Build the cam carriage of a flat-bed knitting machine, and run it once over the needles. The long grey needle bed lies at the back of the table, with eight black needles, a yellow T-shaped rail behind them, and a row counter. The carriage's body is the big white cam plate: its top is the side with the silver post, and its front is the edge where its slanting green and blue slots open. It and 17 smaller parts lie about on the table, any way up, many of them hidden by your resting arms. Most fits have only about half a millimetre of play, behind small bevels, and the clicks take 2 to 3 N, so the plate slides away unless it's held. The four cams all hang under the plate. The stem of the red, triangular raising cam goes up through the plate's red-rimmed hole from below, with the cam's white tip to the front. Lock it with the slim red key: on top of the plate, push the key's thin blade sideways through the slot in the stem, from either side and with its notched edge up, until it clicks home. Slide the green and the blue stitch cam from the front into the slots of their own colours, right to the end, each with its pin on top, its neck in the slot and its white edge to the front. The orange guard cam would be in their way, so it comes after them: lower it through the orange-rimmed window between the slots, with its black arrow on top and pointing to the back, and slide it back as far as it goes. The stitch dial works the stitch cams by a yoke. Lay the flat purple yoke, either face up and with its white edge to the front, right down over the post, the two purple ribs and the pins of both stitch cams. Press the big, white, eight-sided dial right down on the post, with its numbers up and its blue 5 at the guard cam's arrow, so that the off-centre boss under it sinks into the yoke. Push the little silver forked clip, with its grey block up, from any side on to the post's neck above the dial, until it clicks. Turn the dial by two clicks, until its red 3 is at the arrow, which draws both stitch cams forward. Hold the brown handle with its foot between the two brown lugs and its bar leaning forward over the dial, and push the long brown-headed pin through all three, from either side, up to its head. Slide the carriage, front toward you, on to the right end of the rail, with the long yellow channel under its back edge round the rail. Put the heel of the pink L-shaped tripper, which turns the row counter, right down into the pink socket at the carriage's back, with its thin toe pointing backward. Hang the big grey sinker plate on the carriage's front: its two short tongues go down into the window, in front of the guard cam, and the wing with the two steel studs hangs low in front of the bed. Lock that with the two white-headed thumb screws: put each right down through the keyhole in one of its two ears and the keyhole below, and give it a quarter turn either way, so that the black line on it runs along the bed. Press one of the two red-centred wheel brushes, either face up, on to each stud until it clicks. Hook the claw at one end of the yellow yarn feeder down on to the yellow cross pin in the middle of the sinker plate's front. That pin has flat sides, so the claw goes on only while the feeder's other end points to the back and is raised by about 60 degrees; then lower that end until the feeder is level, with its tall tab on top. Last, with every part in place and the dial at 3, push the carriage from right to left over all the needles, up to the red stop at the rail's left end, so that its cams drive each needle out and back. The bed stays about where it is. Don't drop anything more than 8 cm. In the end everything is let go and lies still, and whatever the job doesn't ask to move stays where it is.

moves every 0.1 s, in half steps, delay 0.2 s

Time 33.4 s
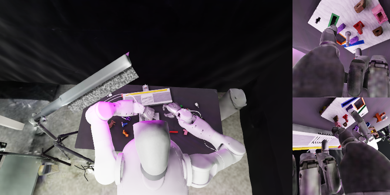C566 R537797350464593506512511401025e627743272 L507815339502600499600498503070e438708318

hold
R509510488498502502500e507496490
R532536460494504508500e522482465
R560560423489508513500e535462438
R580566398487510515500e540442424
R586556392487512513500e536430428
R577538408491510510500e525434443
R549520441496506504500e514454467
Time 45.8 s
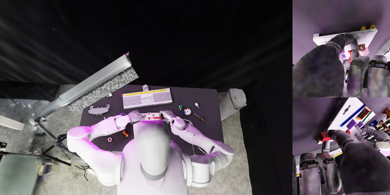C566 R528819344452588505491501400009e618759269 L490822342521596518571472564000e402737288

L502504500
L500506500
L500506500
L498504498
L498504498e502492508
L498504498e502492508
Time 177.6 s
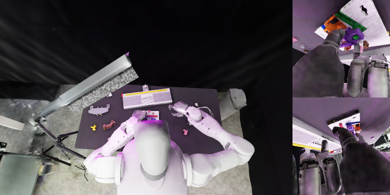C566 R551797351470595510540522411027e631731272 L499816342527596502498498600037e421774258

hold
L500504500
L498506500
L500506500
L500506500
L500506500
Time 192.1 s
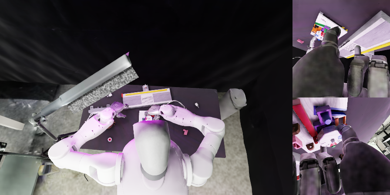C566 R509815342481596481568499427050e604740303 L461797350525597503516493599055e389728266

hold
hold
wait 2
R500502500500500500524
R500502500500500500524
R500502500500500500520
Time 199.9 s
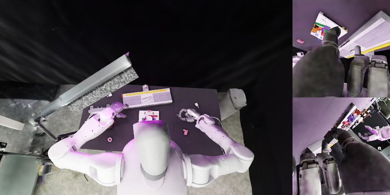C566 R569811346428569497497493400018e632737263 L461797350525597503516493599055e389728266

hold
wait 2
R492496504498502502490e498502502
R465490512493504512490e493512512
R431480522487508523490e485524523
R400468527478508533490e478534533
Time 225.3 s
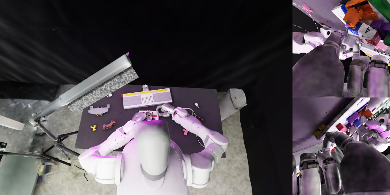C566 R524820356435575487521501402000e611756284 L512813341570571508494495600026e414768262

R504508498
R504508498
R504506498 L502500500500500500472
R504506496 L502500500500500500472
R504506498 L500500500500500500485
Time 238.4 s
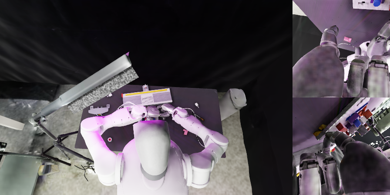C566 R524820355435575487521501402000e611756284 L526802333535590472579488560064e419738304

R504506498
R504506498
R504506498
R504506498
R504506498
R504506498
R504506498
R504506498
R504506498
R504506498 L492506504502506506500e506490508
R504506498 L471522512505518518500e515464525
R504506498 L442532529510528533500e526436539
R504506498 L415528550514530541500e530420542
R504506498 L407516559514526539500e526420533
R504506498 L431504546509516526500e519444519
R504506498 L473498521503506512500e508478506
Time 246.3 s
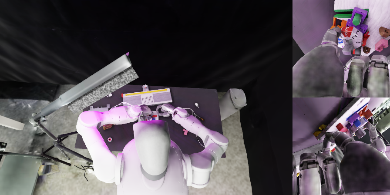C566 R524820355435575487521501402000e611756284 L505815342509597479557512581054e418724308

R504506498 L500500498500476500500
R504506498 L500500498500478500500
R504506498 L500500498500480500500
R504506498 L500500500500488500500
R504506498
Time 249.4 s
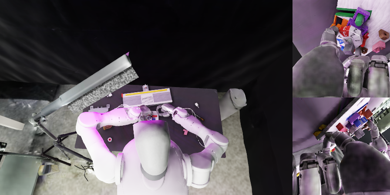C566 R524820355435575487521501402000e611756284 L505815342510597479552513584064e418724308

R504506498 L502498502500532500500
R504506498 L502498502500532500500
R504506498 L502500502500534498500
R504506498 L502500502500534498500
R504506498 L502500502500532500500
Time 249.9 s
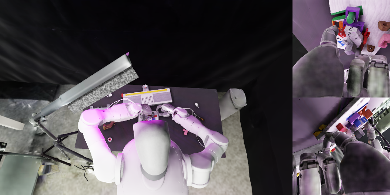C566 R524820355435575487521501402000e611756284 L505815342504597477576512564064e422722311

R504506498 L504500502502532500500
R504506498 L504500502502534500500
R504506498 L502500502500534500500
R504506498 L502500500500518500480
R504506498 L502500500500504500480
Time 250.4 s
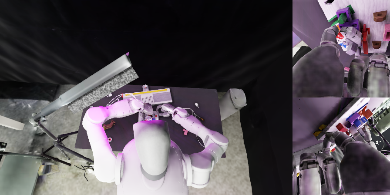C566 R524820355435575487521501402000e611756284 L505815343497597477592512538064e428721314

R504506498 L500500500500500500494
R504506498 L502500500500500500494
R504506498 L502500500500500500494
R504506498 L502500500500500500504
R504506498
R504506498
R504506498
R504506498
R504506498
R504506498
R504506498
R504506498
R504506498
R504506498
R504506498
R504506498
R504506498 L500500500502490500500
R504506498 L500500500500478500500
R504506498 L500500500500474498500
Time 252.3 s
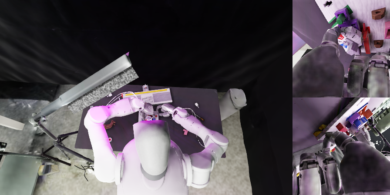C566 R524820356435575487521501402000e611756284 L505815343496597477593512534055e429721314

R504506498 L500500500500474498500
R504506498 L500500500500474500500
R504506498 L500498500500474500500
R504506498 L500498500500474500500
R504506498 L500500500500474500500
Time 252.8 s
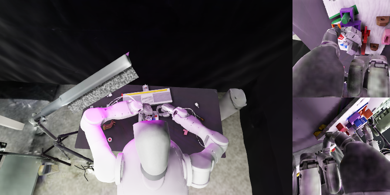C566 R524820356435575487521501402000e611756284 L505815343501597477583512555055e424722312

R504506498 L500500500500476500500
R504506498 L500498500500476500500
R504506496 L500498500500474500500
R504506496 L500500500500474500500
R504506498 L500500500500474500500
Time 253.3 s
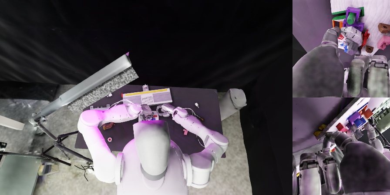C566 R524820356435575487521501402000e611756284 L505815342506597477567513573055e420723309

R502506498 L498498500500474500500
R502506498 L498498500502474500500
R502506496 L500500498502474500500
R502506496 L500500498500476500500
R504506498 L500500500500476500500
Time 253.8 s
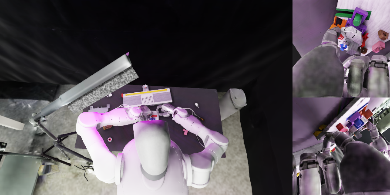C566 R524820356435575487521501402000e611756284 L505815342511597480547512587055e417725307

R504506498 L500500500500486500500
R502506496
R502506496 L500498500500500498515
R502506498 L500498500500500498515
R502506498 L500500500500500500508
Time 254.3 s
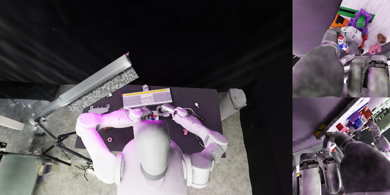C566 R524820356435575487521501402000e611756284 L505815342513597482536512593056e416726306

R504506496
R504506496
R502506498
R502506498
R502506496
R504506496
R504506498
R502506498
R502506496
R502506496
R502506498
R504506498
R504506496
R502506496
R502506498
R502506498
R504506496 L498482504e494490498
R504506496 L493450512e484474493
R502506498 L493442514e482472493
R502506498 L496470506e490486495
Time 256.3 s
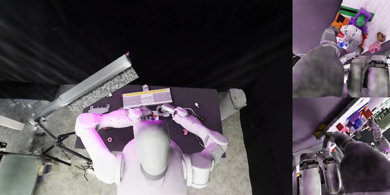C566 R524820356435575487521501402000e611756284 L504812342513597482536513592064e415725306

R502506496 L500494500
R502506496
R504506498
R504506498
R502506496
R502506496
R502506498
R502506498
R504506496
R504506496
R502506498
R502506498
R502506496
R502506496
R504506498
R504506498
R502506496
R502506496
R502494498
R502482498
R502474498
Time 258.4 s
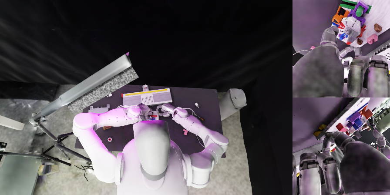C566 R524820355435575487520501402000e612756284 L504807343514597482536512593064e413722305

R500482500
R500494500
hold
hold
L496498500500500498500e492504494
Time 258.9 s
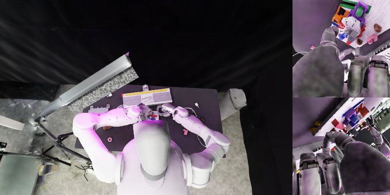C566 R525817355436575487520500402000e613755284 L504807343514597482536512593064e413722304

L488494501499498490500e475514477
L470488504497496480500e454526453
L443486509497496476500e438530429
L409486509501494478500e429526408
L376488503505492484500e426514390
L350490492506494492500e432496380
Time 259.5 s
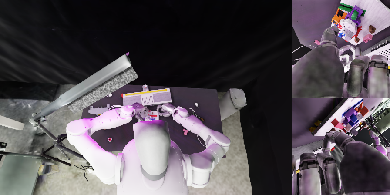C566 R525817355436575487520500402000e613755284 L495804345528594481536508593064e403726293

L331490479508498502500e442476379
L328488465507502512500e456458385
L336486455505506518500e469446402
L360484454503508520500e482444423
L396484462501506518500e491454445
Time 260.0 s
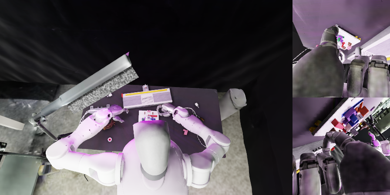C566 R525817355436575487520500402000e613755284 L454800340528595487535502594064e388723264

L439488477499504512500e496472468
L476494491e499488488
L496498498
hold
hold
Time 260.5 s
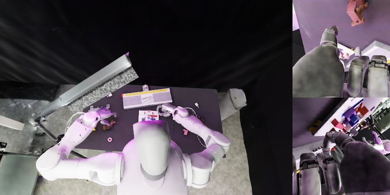C566 R525817355436575487520500402000e613755284 L436797333517598487538506592064e386714253

hold
L490502495e500496496
L467508486500504506500e499490490
L443514475499506512500e499482484
L434514468497508516500e501474484
L438510469495510516500e501474488
L459508478495506510500e500482494
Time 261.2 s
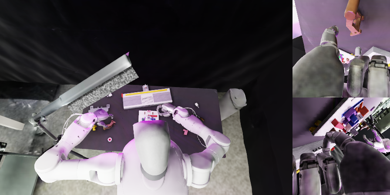C566 R525817355436575487520500402000e613755284 L427799329511598486541509591064e386712251

L484504491e500492498
hold
hold
hold
hold
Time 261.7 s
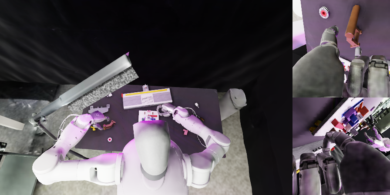C566 R525817355436575487520500402000e613755284 L420800326504599483544513589064e386709250

L500504498500500500486
L500506498500500500486
L500506498500500500494
L500506498500500500487
L500506498500500500486
L502506498500500498495
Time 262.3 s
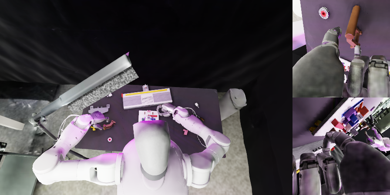C566 R525817355436575487520500402000e613755284 L420801325504599484544513589047e386709250

L502508498
L500508498
L500508500
L500508500
L502508498
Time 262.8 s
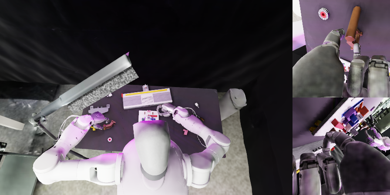C566 R525817355436575487520500402000e613755284 L420803325505599484544513589036e386709250

L502508498
L500508498
L500506498
L500504500500500500464
L500502500500500500464
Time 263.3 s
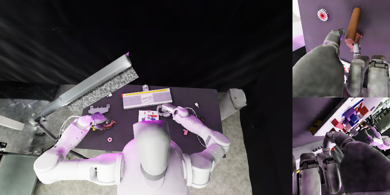C566 R525817355436575487520500402000e613755284 L421805325505599484544513589036e386710250

L500500498500500500486
L500500498500500502486
L500502500500500502486
hold
hold
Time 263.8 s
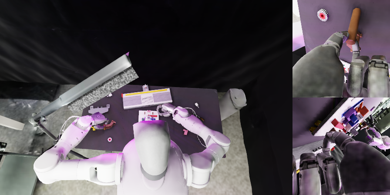C566 R525817355436575487520500402000e614754284 L421805325505599484544512589017e386710250

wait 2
R520488505502502496500e512488497
R567460514507504488500e541460482
R617432516511508479500e568430466
R638414511513510473500e575412450
R622418503513510475500e563418445
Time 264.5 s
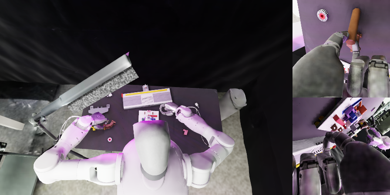C566 R534811356440579490519502402000e618749281 L421805325504599484544513589017e386710251

R580446498509508484500e538446458
R532480496502504494500e515480481
R506496498
hold
hold
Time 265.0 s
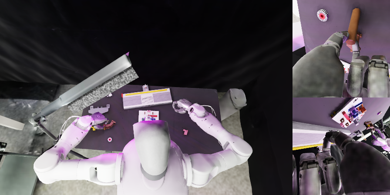C566 R555797357452588500513507401000e630735272 L420805325504599484544513589017e386710251

hold
L510496503500496496490e500500500
L533486514499488484490e500504502
L559472525500480470490e500508504
L572462532500474464490e500510504
L570458532498474464490e500510504
L557462527496480470490e500508506
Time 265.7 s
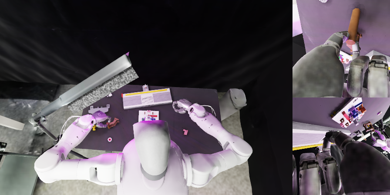C566 R555797357452588500513507401000e630735272 L429801329522596485535507593017e386711251

L535474516497488480490e500506504
L514490507498494492490e500502500
L504498502
hold
hold
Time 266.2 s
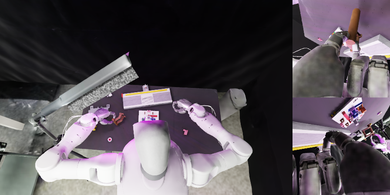C566 R555797357452588500513507401000e630735272 L439794333541590487523504597017e386713252

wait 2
L502498500e500500500
L508496502500498496490e500502502
L516494507499494490490e500506504
L523492513497490486490e500510508
L529490518495486482490e501512510
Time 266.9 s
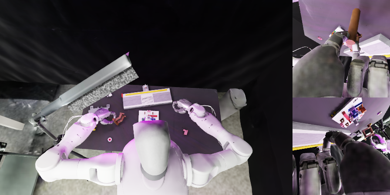C566 R555797357452588500513507401000e630735272 L441794334544589487522504598017e386713252

L535488520495484478490e501514512
L541488522493482476490e501516514
L543486524489480473490e503518516
L545484526488478469490e503518518
L545484528486476467490e503518520
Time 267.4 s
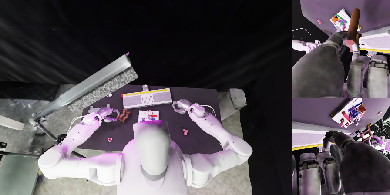C566 R555797357452588500513507401000e630735272 L450791339562578490508507599017e386717255

L544484530482476467490e505518522
L544486530480476467490e507518524
L544488530476474469490e507518526
L543490528472474468490e509518526
L543494526472476468490e508518528
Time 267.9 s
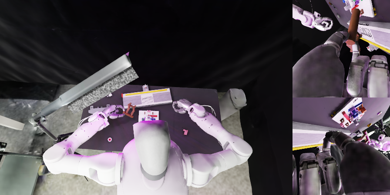C566 R555797357452588500513507401000e630735272 L461787347584553496489525596017e387722261

L543500524468476470490e510516531
L543504520466478470490e510514533
L543508516463478472490e512514533
L541510512461480474490e512512533
L544512508461482476490e514510533
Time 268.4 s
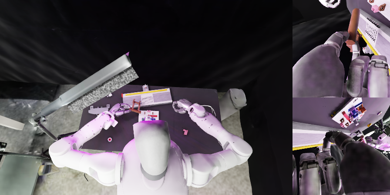C566 R555797357452588500513507401000e630735272 L472787353596527505480557579017e390726269

L542516504459484478490e514508533
L542518498459486480490e514506531
L540518496461488484490e514506531
L538518492461490486490e514504529
L537516488463492486490e515502527
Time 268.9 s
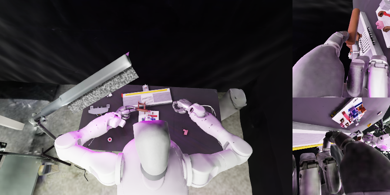C566 R555797357452588500513507401000e630735272 L483791354598510514484587548017e393729278

L535516486465492488490e513500525
L531514486468492490490e513500523
L529512486470494490490e513498521
L525510485474496493490e511498519
L521508487478498495490e509498515
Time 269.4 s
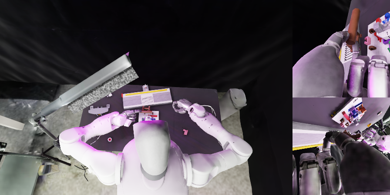C566 R555797357452588500513507401000e630735272 L492796351598504520493599515017e397729284

L517506489482498495490e507500512
L512504493488498497490e506500508
L506504494494500500490e504500506
Le502500502
hold
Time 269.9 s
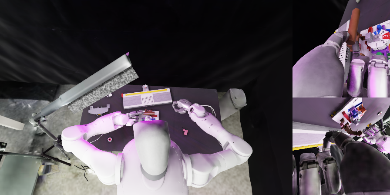C566 R555797357452588500513507401000e630735272 L496798348597504522497600498017e399729287

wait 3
R520510497498508502500e505496490
R577532490494530506500e516484463
R649554478488554507500e528466433
R702562463486570503500e528448419
R723552448490574497500e524436423
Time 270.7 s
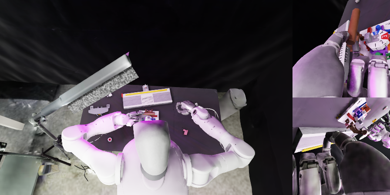C566 R566801356449586505497504400000e632732267 L496798348597504522497600498017e399729288

R703534443492564492500e515436439
R634516459496540492500e506458462
R553504483500516496500e503484486
R508500496
hold
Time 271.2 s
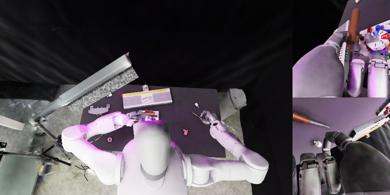C566 R611811345459588523448498414000e637720251 L496798348598504522497600498017e399729288

hold
hold
R526516491500506498500e500502500
R574546474498520494500e500504500
R580550468498522492500e500506500
R537524482498510496500e500502500
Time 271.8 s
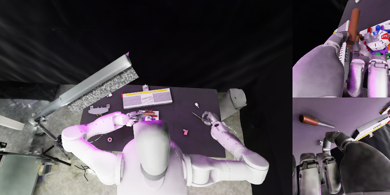C566 R617814343461589526444499417000e637719251 L496798348598504522497600498017e399729288

R506504496
hold
hold
hold
hold
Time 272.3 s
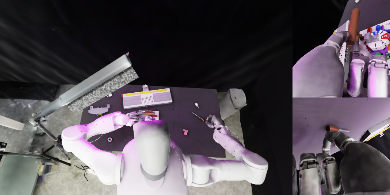C566 R624818340466590527438500422000e637720251 L496798348598504522497600498017e399729288

R498502502500500500514
R496506502502500500513
R496506502502500500522
R496508502500500500514
R496508502500500500513
R496508502500500500508
R496508502
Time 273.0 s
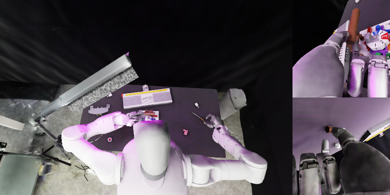C566 R623820341465590528438500422024e637721252 L496798348598504522497600498017e399729288

R496508502
R498508502
R498508502
R498506500
R498504500
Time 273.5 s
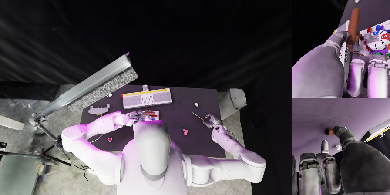C566 R622821342465590528438500422029e636723253 L496798348598504522497600498017e399729288

R498506502
R498508502
R498508502
R498506502
R498506500
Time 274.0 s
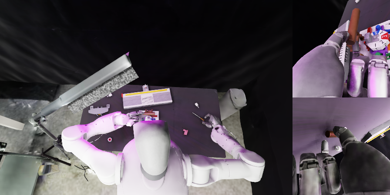C566 R622823342465590528438500422029e636724253 L496798348598504522497600498017e399729288

R498506500
R498504500500498498470
R500502500500498498470
R500502500500500500492
R500502500500500500492
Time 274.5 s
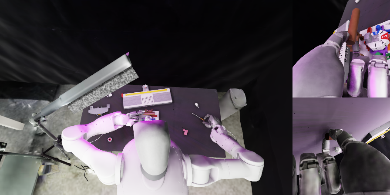C566 R621824342466590528438501421011e636725254 L496798348598504522497600498017e399729288

R500500500500500500492
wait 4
R445480515498490506492e500500502
R350438536495468512492e500500508
R340422537498464508492e500500508
R425456518500482502492e500500504
R486490503
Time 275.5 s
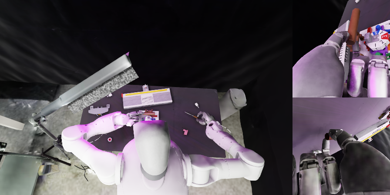C566 R602816346458589520450496413011e636725255 L496798348598504522497600498017e399729288

hold
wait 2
R478504505500494502492e498510508
R419514516502480502492e491538528
R354522524502466502492e477570549
R318520526504460502492e465588558
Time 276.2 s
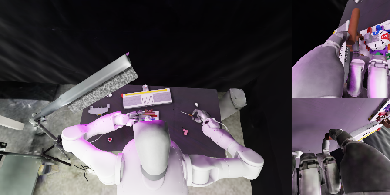C566 R592814348456588516458496409011e635727257 L496798348598504522497600498017e399729288

R315510522508460502492e455590558
R343500516508468502492e453576546
R399496509504482502492e466548528
R460498504502492500492e485518511
R494500502
